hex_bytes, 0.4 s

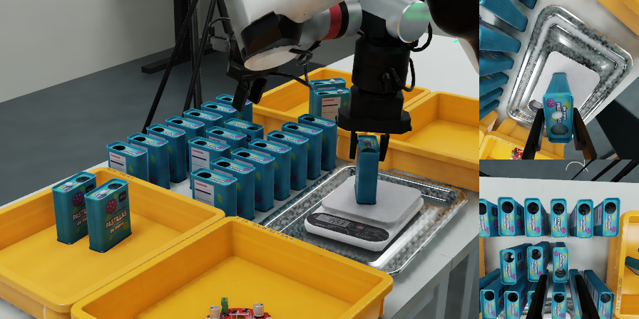R 12 517 1450, -31 93 22, 59 0 81, 40. L 219 541 1249, 2 96 27, 100 0 -8, 34. Camera 668, 0 41 91, 100 0 0

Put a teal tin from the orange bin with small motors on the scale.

8077FC7FC80080080030D81680879B8117FE7FD000
